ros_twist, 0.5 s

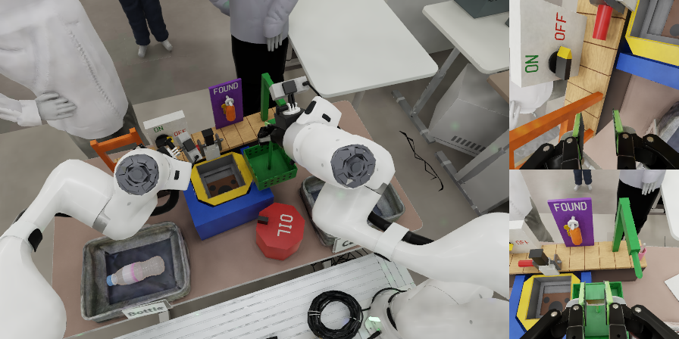R 500 -139 386, 79 8 -61, 10 -100 0, 23. L 544 178 264, 58 5 -82, -75 -38 -55, 35. Camera 53 45 988, 48 -15 -86, -29 -96 0

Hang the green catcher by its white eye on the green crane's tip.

right_twist: {linear: {x: 0.023, y: -0.128, z: -0.009}, angular: {x: 0.00, y: 0.00, z: 0.00}}
right_gripper: {position: 0.000}
left_twist: {linear: {x: 0.055, y: -0.196, z: -0.044}, angular: {x: 0.38, y: -0.26, z: -0.41}}
left_gripper: {position: 0.036}
